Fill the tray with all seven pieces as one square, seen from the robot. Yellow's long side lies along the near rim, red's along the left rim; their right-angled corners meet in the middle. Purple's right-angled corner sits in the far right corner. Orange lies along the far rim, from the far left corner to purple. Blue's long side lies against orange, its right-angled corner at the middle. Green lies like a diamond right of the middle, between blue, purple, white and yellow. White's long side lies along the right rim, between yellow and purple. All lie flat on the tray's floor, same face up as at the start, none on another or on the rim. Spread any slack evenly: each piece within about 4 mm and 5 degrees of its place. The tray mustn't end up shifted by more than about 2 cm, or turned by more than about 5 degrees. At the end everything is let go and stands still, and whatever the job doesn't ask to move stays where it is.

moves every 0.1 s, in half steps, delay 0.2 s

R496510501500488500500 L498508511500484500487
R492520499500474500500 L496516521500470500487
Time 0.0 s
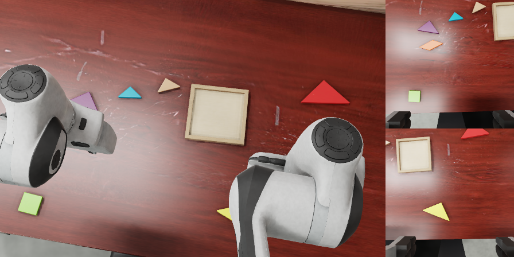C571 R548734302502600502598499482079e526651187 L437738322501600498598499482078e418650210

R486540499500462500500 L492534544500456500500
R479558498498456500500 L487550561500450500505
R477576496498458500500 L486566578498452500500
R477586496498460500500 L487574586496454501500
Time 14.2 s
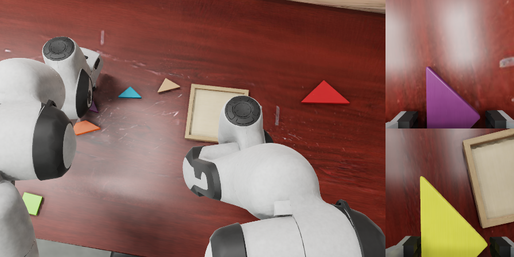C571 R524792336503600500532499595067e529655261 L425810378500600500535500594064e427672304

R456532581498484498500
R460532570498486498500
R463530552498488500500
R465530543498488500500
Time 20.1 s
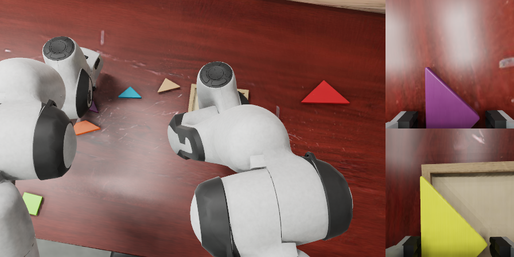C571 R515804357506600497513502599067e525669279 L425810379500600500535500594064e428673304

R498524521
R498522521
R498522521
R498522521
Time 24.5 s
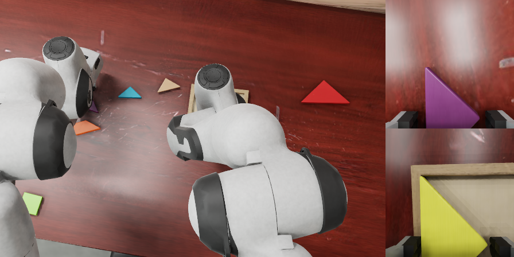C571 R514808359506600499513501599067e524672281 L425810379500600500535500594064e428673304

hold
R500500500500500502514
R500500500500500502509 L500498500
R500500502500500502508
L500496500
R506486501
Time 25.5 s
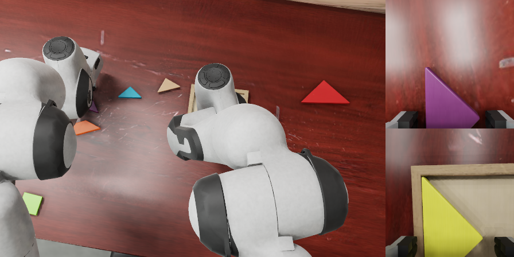C571 R514806359506600500513500599076e525671280 L425810379500600500535500594064e428673304

R572454495496494503500 L500496500
R578464494494494503500 L500496500
R586470494494492503500 L500496500
R566478494494494503500
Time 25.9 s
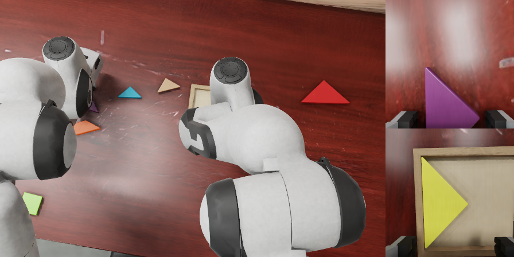C571 R523798360506600502513498599076e529667277 L425810379500600500535500594064e427672304

R568482495495494505500
R571482497495494505500
R579482498495494505500
R565486498495496505500
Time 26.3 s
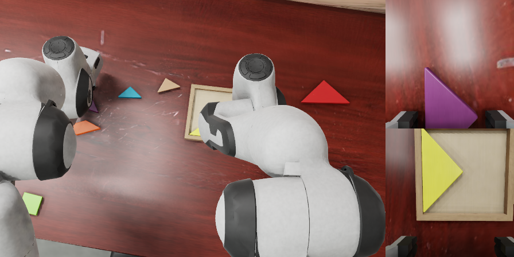C571 R535795360506600502511498599076e534665275 L425810379500600500535500594064e427672303

R569486499495496505500
R571488501495496507500
R580486503495496507500
R564488504495496507500
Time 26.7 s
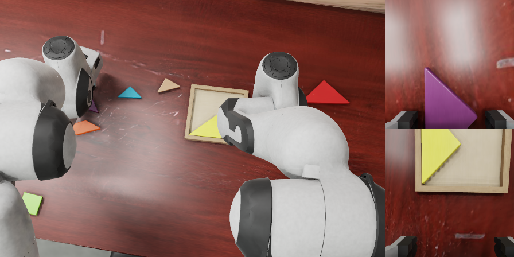C571 R547793360506600502510498600076e538664273 L425810379500600500535500594064e427672303

R569490508495496507500
R571490511495496507500
R580490514496496509500
R565494512496496509500
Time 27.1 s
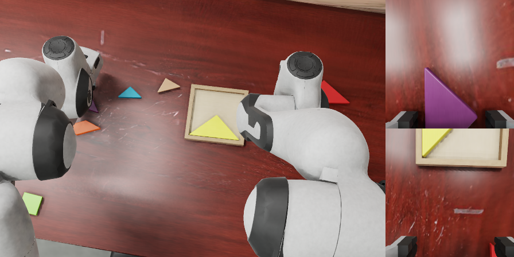C571 R559791359506600501508498600076e543663272 L425810379500600500535500594064e427672303

R572496513498496509500
R574500515498496509500
R583502517498496509500
R564506519496496509500
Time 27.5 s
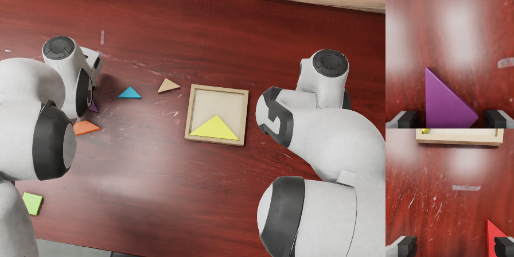C571 R571789359505600501507498600076e547663271 L425810379500600500535500594064e427672303

R569510520496496509500
R569514522496496509500
R570516524498494509500
R551518523498496509500
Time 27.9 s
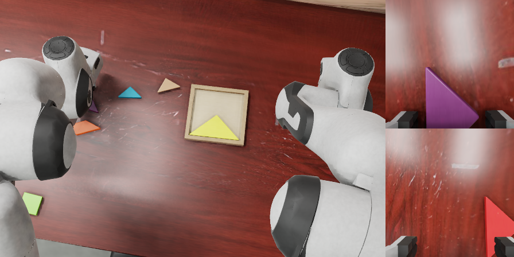C571 R582787359505600501506499600076e551664271 L425810379500600500535500594064e428672303

R545518522498496509500
R537518522496496509500
R532516520498496511500
R532514520498496511500
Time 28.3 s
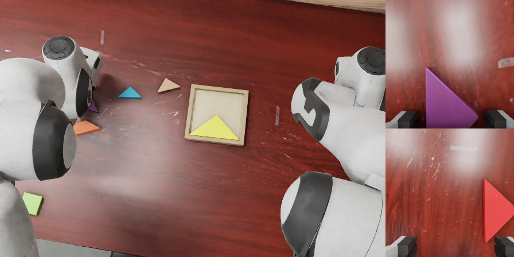C571 R591787359505600501505499600076e555666271 L425810379500600500535500594064e428672303

R528514519498496511500
R524514518498496509500
R520516519498496509500
R520516519498496509500
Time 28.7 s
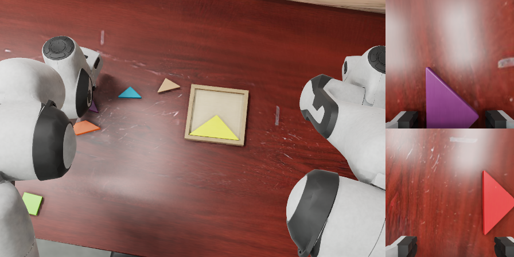C571 R596787360504600501504499600076e557667272 L425810379500600500535500594064e427672303

R520516519498496509500
R520516519498496509500
R515516517498498509500
R509516517498498509500
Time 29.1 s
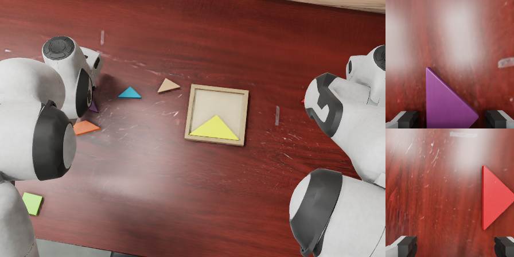C571 R598787360504600501504499600076e558668272 L425810379500600500535500594064e427672303

R505516515498498509500
R503514516498498509500
R501514516498498509500
R503512516499498508500
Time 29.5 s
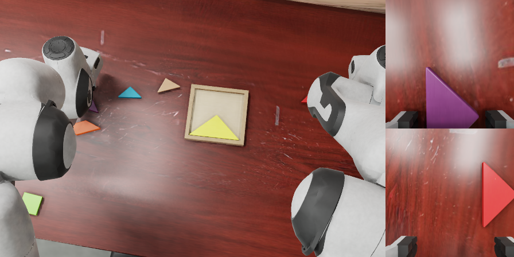C571 R599788360503600500504500600076e558668272 L425810379500600500535500594064e427672303

R505510513
R503506507
hold
hold
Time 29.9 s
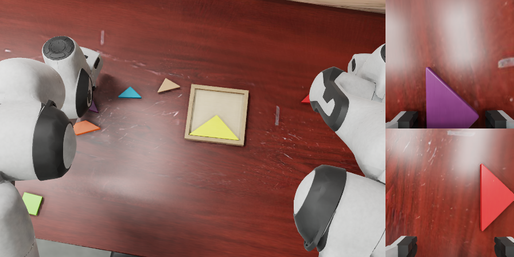C571 R600789362500600500503500600076e560670274 L425810379500600500535500594064e427672303

R497494496
R497494496
R497494496
R499494496
R499494496
R499494496
R499494496
R499494496
R499496494
R497498494
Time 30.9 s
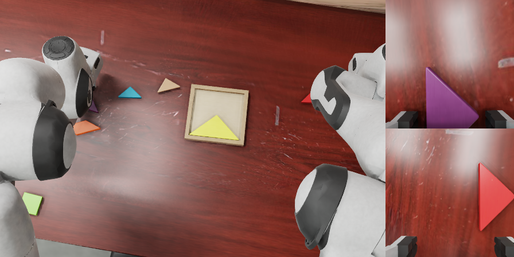C571 R600790363499600500503500600076e560671274 L425810379500600500535500594064e427672303

R497500494
R497502494
R499502496
R499502496
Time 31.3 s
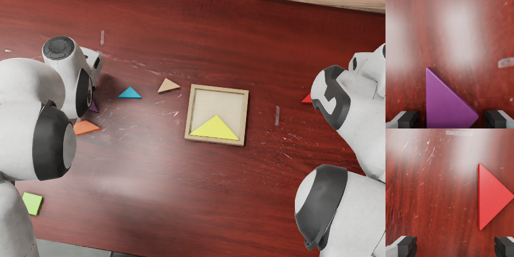C571 R600789362499600500503500600076e560671274 L425810379500600500535500594064e427672303

hold
hold
hold
hold
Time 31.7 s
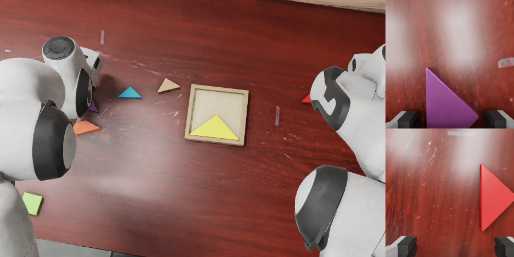C571 R599789362499600500503501600076e560670274 L425810379500600500535500594064e427672303

hold
L500500500500500500477
L500500500500500500477
L500500500500500500491
L500502500500500500495
L500502500500500500495
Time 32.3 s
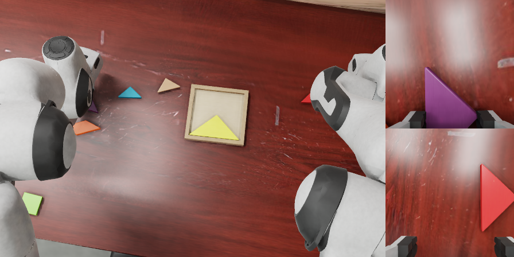C571 R599789362499600500503500600076e560670274 L425810379500600500535500594047e427672303

L500502500500500500495
L500500500500500500505
hold
hold
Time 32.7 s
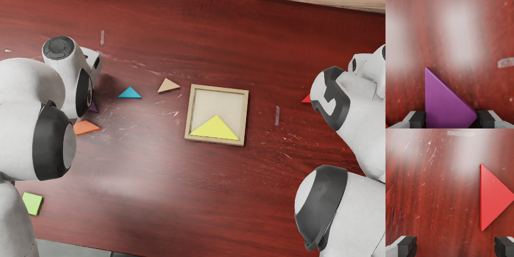C571 R600789362499600500503500600076e560670274 L425810379500600500535500594047e428672303

hold
L504484499
L506468499
L533448500500504500500
L558432497500510500500
L580436495500514502500
L594448493500514502500
L596462492500514502500
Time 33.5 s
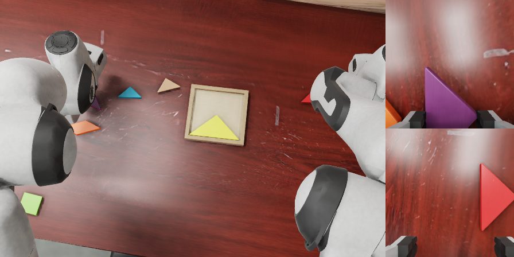C571 R600789362499600500503500600076e560670274 L430804379501600500537500593047e429669300

L568478493500510502500
L564486494500508502500
L566490496500508502500
L581488497500510502500
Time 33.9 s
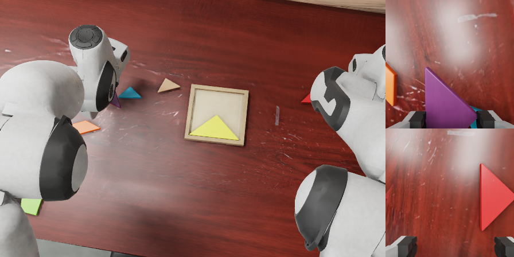C571 R600789362499600500503500600076e560670274 L444798378501600500544500590047e434666296

L569488501500508502500
L578488504500510502500
L581490507500510500500
L589490510500510500500
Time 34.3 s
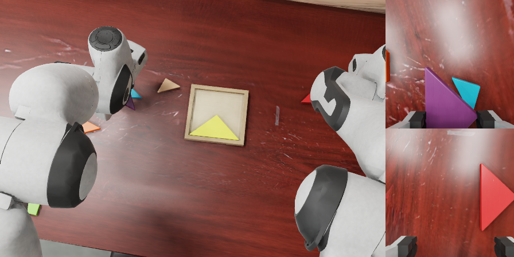C571 R600789362499600500503500600076e560670274 L455797377500600500549500587047e438665295

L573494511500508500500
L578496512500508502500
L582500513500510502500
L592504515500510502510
